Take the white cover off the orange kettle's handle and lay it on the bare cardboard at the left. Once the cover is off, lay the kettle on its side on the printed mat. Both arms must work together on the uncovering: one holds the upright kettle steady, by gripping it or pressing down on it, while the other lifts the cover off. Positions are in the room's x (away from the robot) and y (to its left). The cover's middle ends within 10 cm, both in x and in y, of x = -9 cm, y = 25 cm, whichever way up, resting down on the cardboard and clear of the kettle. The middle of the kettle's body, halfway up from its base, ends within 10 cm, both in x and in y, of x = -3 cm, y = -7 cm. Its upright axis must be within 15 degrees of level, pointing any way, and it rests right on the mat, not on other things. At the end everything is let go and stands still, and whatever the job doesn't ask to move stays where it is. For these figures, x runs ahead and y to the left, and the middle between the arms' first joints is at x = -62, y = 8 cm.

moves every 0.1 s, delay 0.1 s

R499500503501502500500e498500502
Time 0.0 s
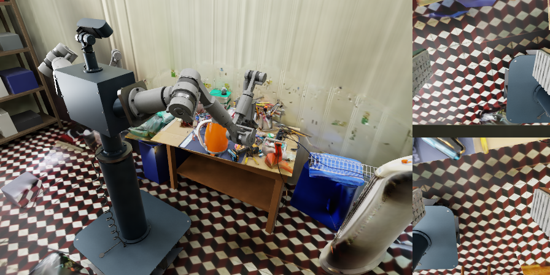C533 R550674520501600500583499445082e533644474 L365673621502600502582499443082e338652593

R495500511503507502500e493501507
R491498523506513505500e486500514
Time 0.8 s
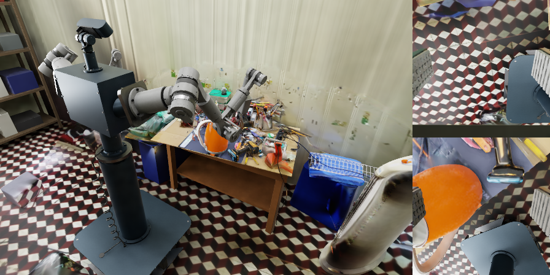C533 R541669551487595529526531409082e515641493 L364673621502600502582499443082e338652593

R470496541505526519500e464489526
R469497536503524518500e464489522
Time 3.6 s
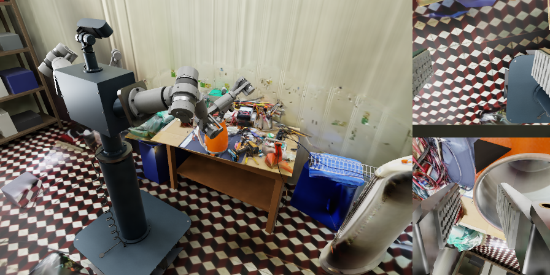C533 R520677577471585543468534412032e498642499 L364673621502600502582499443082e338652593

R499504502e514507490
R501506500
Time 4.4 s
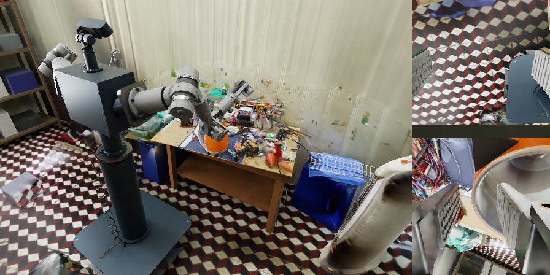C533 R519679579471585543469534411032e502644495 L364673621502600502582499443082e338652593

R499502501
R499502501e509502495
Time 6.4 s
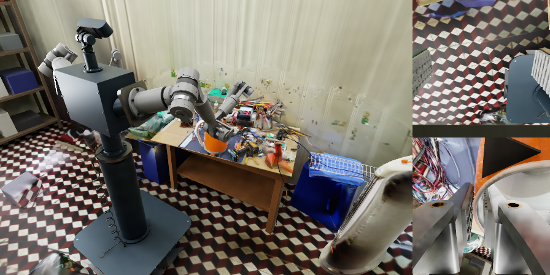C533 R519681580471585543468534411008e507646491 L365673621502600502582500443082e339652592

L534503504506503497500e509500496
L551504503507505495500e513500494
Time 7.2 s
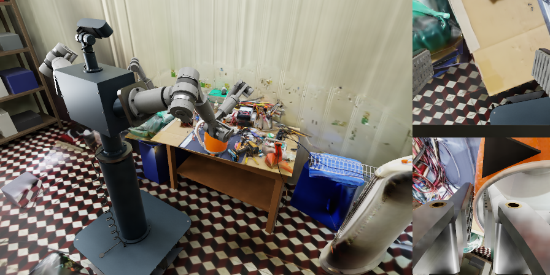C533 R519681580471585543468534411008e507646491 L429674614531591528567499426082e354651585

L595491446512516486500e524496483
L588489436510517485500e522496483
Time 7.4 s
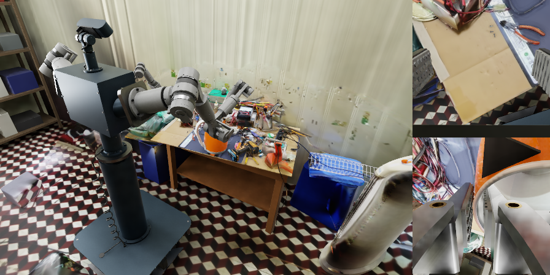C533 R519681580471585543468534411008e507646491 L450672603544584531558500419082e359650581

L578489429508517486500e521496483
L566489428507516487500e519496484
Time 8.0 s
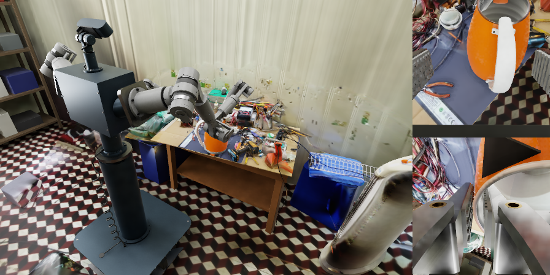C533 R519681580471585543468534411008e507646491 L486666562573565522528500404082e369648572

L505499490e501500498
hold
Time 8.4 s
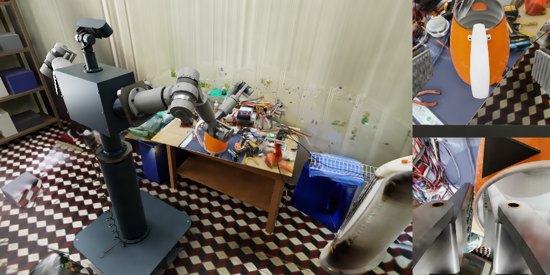C533 R519681580471585543468534411008e507646491 L488665559574564520526500403082e370648571

hold
L501506501500499500493
L502511501500499500493
L501513501500500500486e499493516
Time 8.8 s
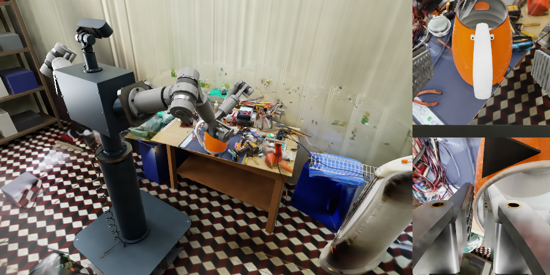C533 R519681580471585543468534411008e507646491 L488667560574564521528500404075e369648572

L501512501500500500486e500489522
L501509504502500501486
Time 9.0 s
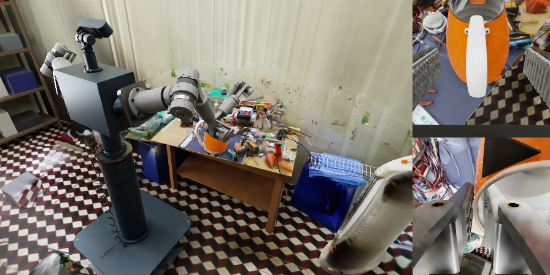C533 R519681580471585543468534411008e507646491 L488670559574564520527499404064e369647575

L501509502501500500486
L501508501500499500486e502491514
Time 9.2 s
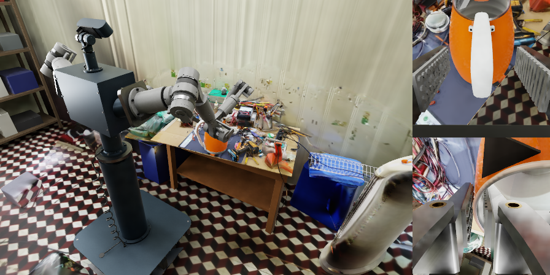C533 R519681580471585543468534411008e507646491 L489671559575563521527500404054e369645577

L500508501500499501488e504486518
L502505502501501500495
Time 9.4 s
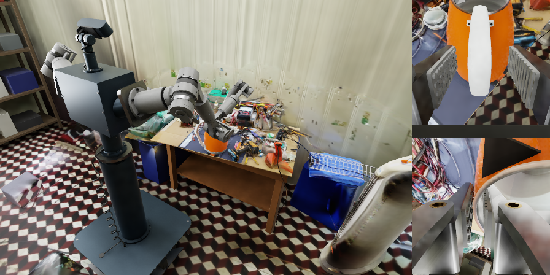C533 R519681580471585543468534411008e507646491 L489673559574564521528500404042e370644579

L501506501
L500503501e503491510
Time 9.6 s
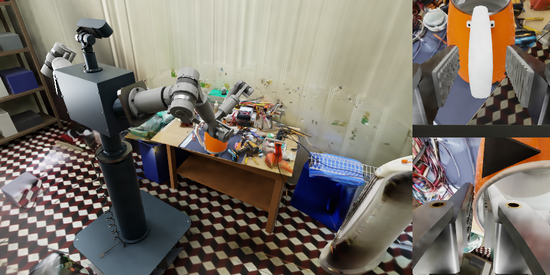C533 R519681580471585543468534411008e507646491 L489674560574564521527499404042e370642581

L500503500e505487513
L502502502
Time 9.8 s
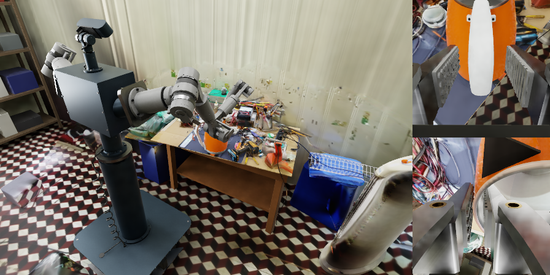C533 R519681580471585543468534411008e507646491 L489675560574564521528499404042e370641583

L502504501
L501504501
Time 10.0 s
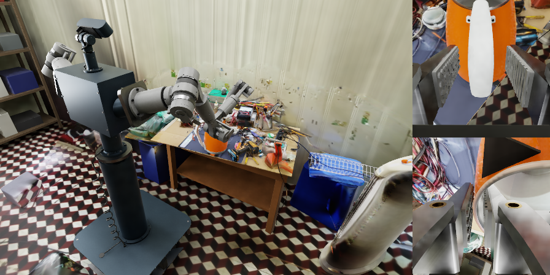C533 R519681580471585543468534411008e507646491 L490676560574564521528499404042e370640584

L500503500e505489509
L501503500e506487511
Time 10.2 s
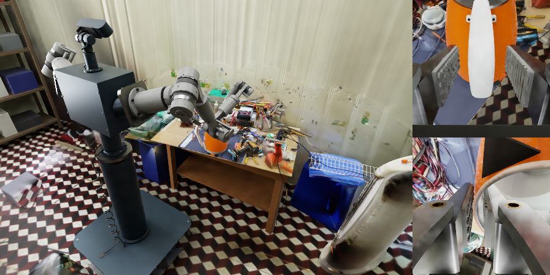C533 R519681580471585543468534411008e507646491 L489677560574564521528499404042e371639585

L502501502
hold
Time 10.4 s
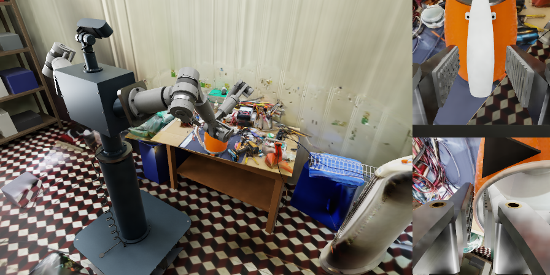C533 R519681580471585543468534411008e507646491 L490677560574564521527499404042e371637586

L500502500
L500502500e505490506
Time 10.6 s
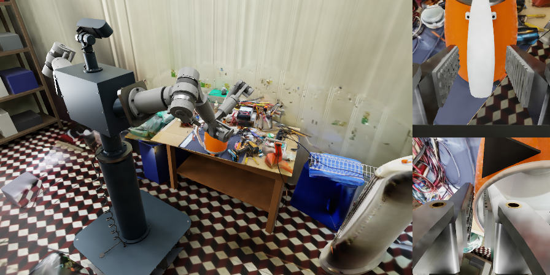C533 R519681580471585543468534411008e507646491 L490677560574564521527499404042e372637587

L501502501e506488508
L502501502
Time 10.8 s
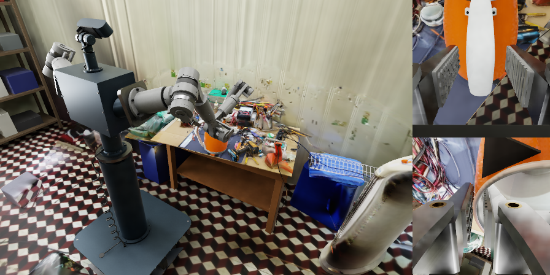C533 R519681580471585543468534411008e507646491 L490678560574564521527499404042e372635588

L501502500
L500502500
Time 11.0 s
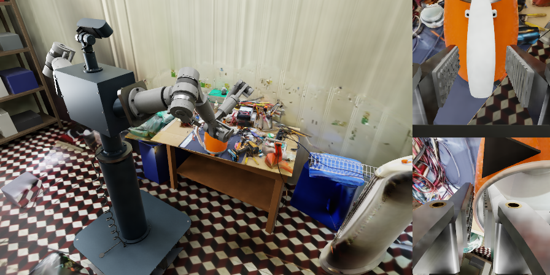C533 R519681580471585543468534411008e507646491 L490678560574564521527500404042e373635589

L500502500e504492505
L501503500e505490506
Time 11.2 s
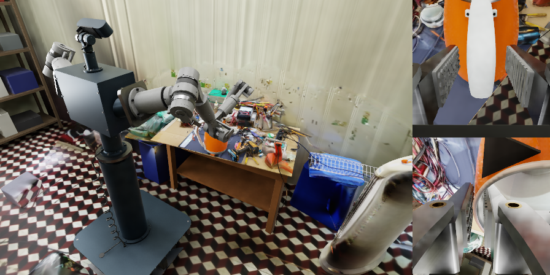C533 R519681580471585543468534411008e507646491 L490679560574564521528499404042e373634589

L501501502
L501501501
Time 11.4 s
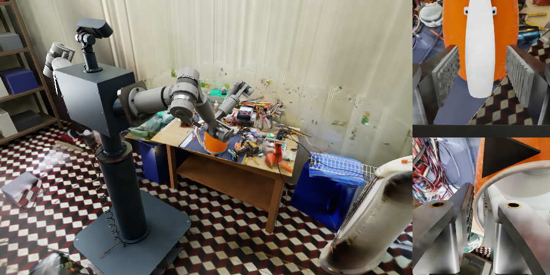C533 R519681580471585543468534411008e507646491 L490679560574564521527499404042e373632590

L501501500
L500501500500499500493
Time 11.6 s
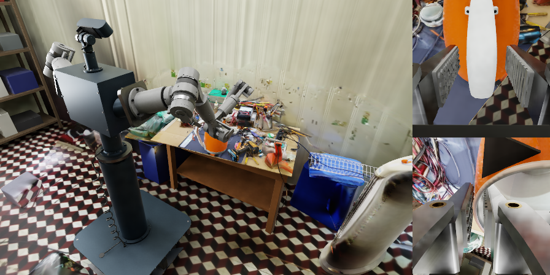C533 R519681580471585543468534411008e507646491 L491680560574564521528500404042e373632590

L500500500500499500493e503495502
L500500500500500500486e502494503
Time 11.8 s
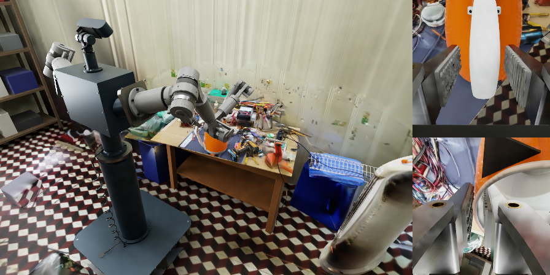C533 R519681580471585543468534411008e507646491 L490680561574564522529499404034e374632590

L500499500501501500486
L500500501501500500486
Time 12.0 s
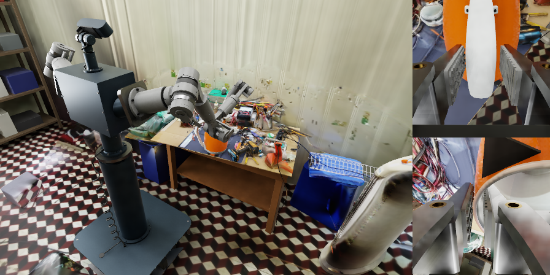C533 R519681580471585543468534411008e507646491 L491680561574564522528500404027e374631590

L500501500500500500486
L500500499500500500493
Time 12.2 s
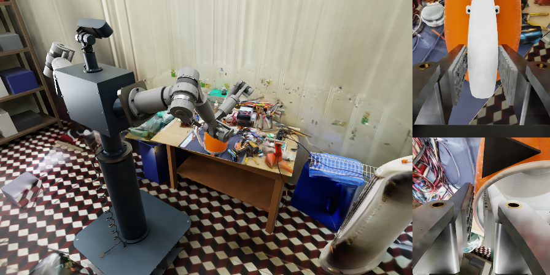C533 R519681580471585543468534411008e507646491 L491680561574564522528500404027e374631590

L500499500500500500493
L500500500500500500493
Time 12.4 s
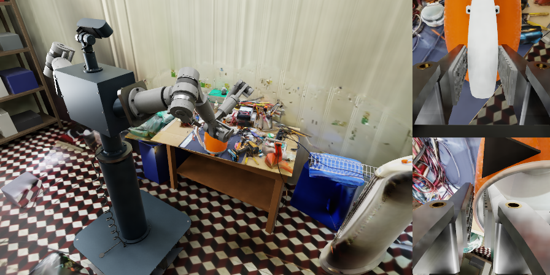C533 R519681580471585543468534411008e507646491 L491680561574564522528500404027e374631590

hold
hold
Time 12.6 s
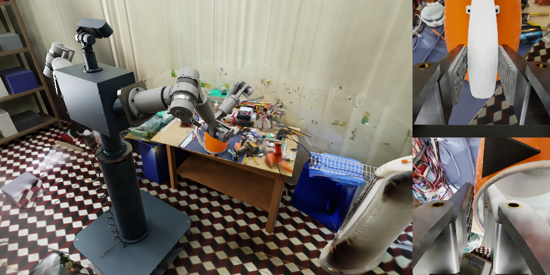C533 R519681580471585543468534411008e507646491 L491680561574564522528500404027e374631591

hold
L496498499
L491496497
L490496496
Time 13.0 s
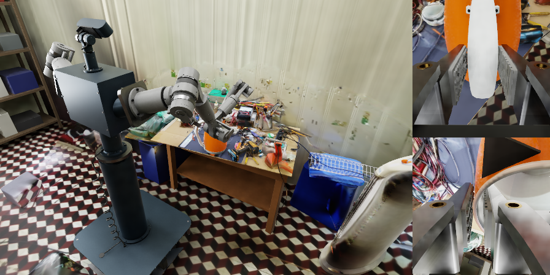C533 R517681580470585543468533411008e507646491 L489680560573564522529500404027e374631591

L491496496
L491495497e499494507
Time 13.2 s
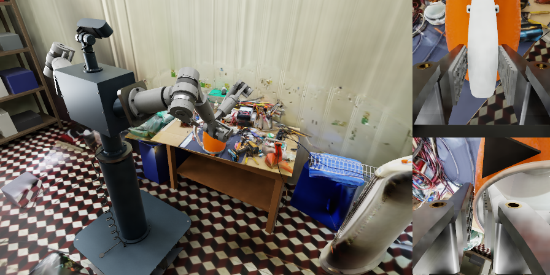C533 R517681580470585543468533411008e507646491 L486679560574564522528501404027e373631592

L490495497e499492508
L490493498
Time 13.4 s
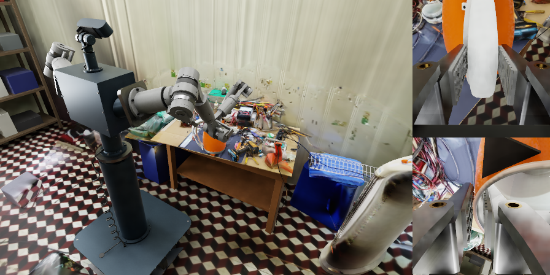C533 R517681580470585543468533411008e507646491 L485677558574564522528500404027e373630593

L490492497
L494495498
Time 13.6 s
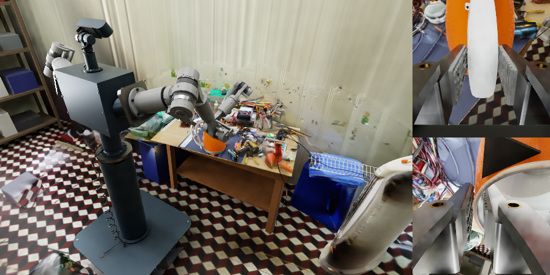C533 R517681580470585543468533411008e507646491 L482676558574564522528500404027e373630594

L495495498
L493491498
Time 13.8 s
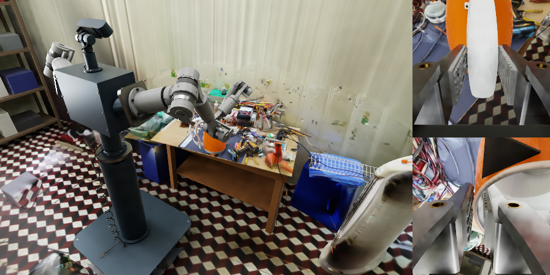C533 R517681580470585543468533411008e507646491 L481675557574564522528501404027e372629594

L492490497e501492506
L492490498e502491506
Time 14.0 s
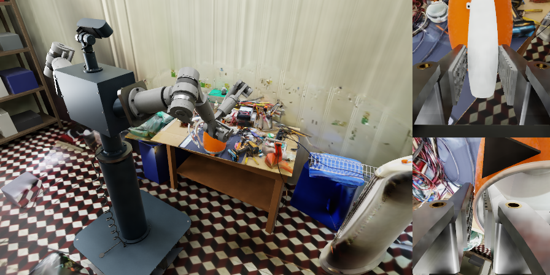C533 R517681580470585543468534411008e507646491 L479673557574564521528500404027e372628595

L493489498
L493489497
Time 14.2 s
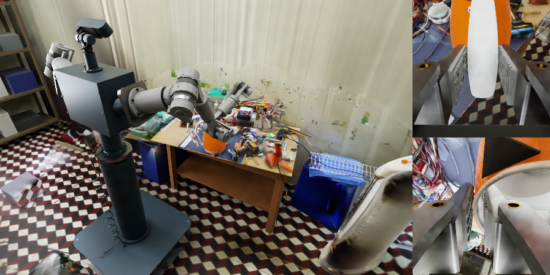C533 R517681580470585543468534411008e507646491 L477670556574564522528500404027e373627596

L496494498
hold
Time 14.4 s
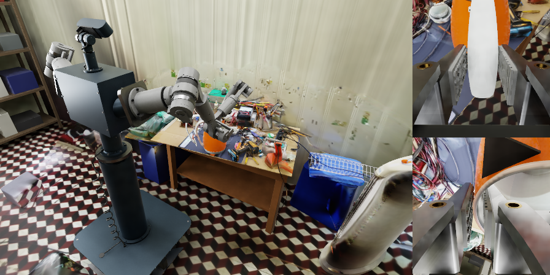C533 R517681580470585543468534411008e507646491 L476669556574564521528500404027e373626596

hold
hold
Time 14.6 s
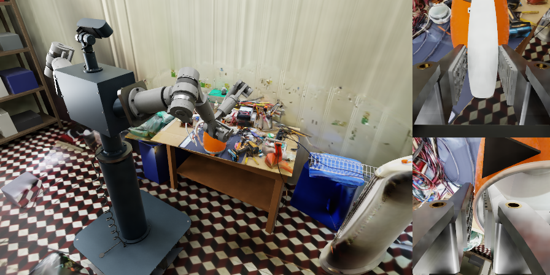C533 R517681580470585543468534411008e507646491 L476669556574564521528500404027e373627596

L500500501e498501501
L500501504502501500490e496504501
L500503507504503500490e492508501
L500505510506504500490e488512500
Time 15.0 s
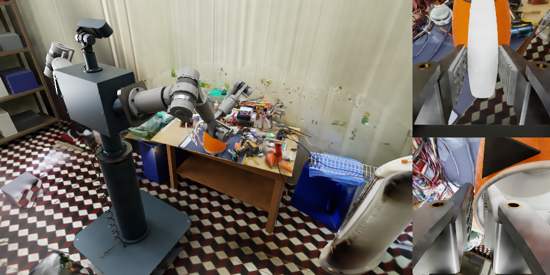C533 R517681580470585543468534411008e507646491 L476669557574563522525503403027e371628596

L499507513508504500490e485515499
L497509515510504500490e482518498
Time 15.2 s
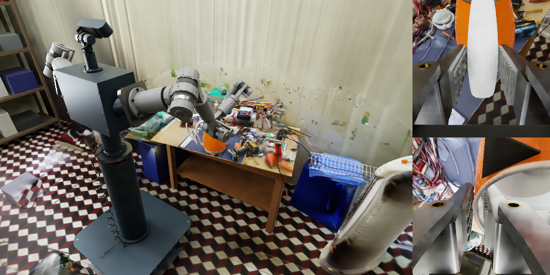C533 R517681580470585543468534411008e507646491 L476670560575562523522510403027e368631596

L495512518512505500490e478520498
L493514521513506501490e474522497
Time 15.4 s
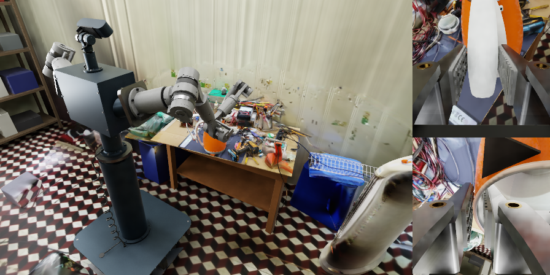C533 R517681580470585543468534411008e507646491 L476672563577559526518519403027e364635595

L491516523515506502490e472523495
L488517524517506503490e470523493
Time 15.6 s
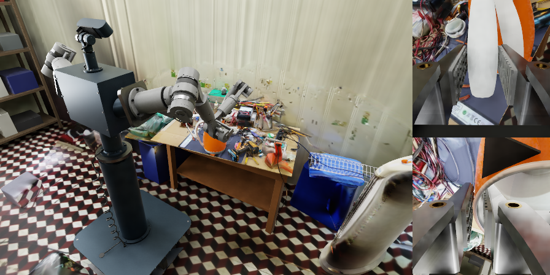C533 R517681580470585543468534411008e507646491 L474675569578556529513531406027e358640594

L484519525518507504490e467523492
L481521526519507505490e465523491
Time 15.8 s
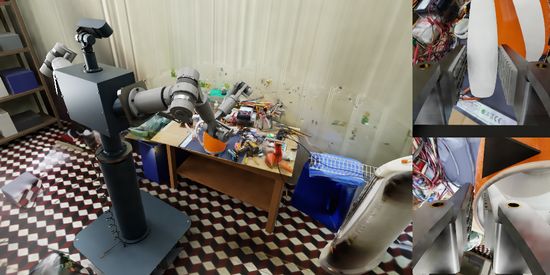C533 R517681580470585543468534411008e507646491 L472678574578553532506545411027e351645593

L478523526521506506490e465522488
L475524525522506507490e464521486
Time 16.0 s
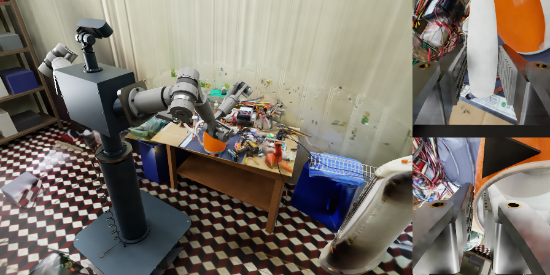C533 R517681580470585543468534411008e507646491 L468682580578551537500559420027e344650591

L472524523523507509490e463519486
L470525520523507510490e463517485
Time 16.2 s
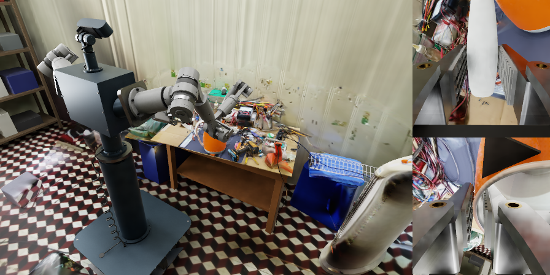C533 R517681580470585543468534411008e507646491 L462687585577548542491573432027e336654588

L469525517522507511490e463515483
L468524515521507512490e464513483
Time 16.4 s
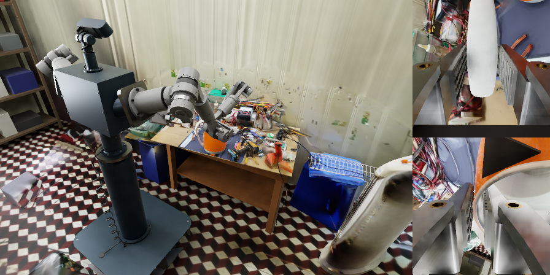C533 R517681580470585543468534411008e507646491 L456692589576546546481583448027e329657584

L467523513521507512490e465510484
L468522511520507512490e467508484
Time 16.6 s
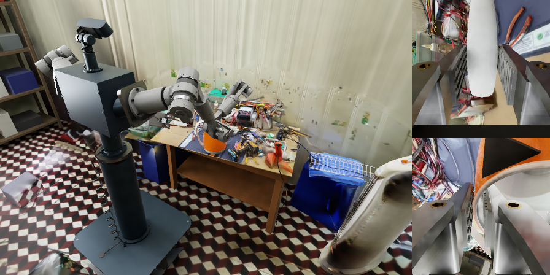C533 R517681580470585543468534411008e507646491 L449696592575545549471589464027e321659581

L469521508518507512490e470506484
L471519505517506512490e473505485
